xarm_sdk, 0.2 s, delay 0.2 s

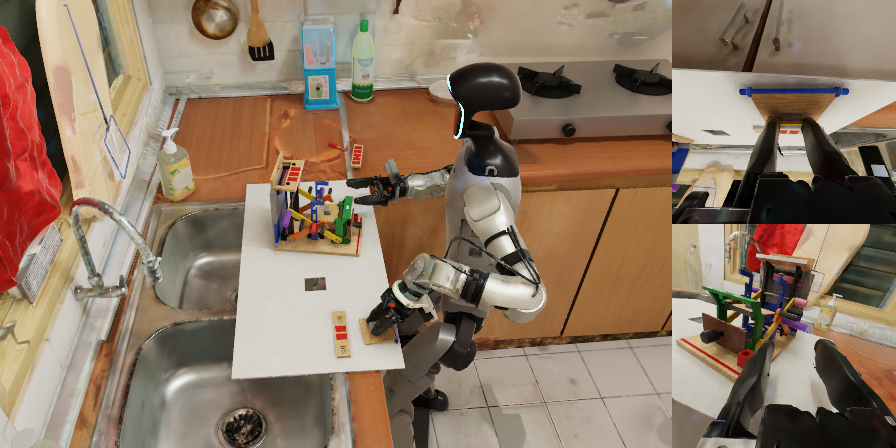R 281 -109 63, 89 45 10, 42 -89 19, 43. L 187 274 24, 53 17 -83, -30 95 1, 22. Camera 143 1033 919, 12 -76 -64, -99 -16 0
right.set_servo_cartesian([281.1, -109.4, 63.4, 61.7, -77.7, 144.5])
right.set_gripper_position(507)
left.set_servo_cartesian([187.5, 274.3, 24.4, 179.6, 33.7, -162.6])
left.set_gripper_position(251)

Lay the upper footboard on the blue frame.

right.set_servo_cartesian([281.3, -109.6, 63.5, 61.9, -77.6, 144.2])
right.set_gripper_position(514)
left.set_servo_cartesian([189.2, 273.0, 53.3, 180.0, 33.7, -162.2])
left.set_gripper_position(0)
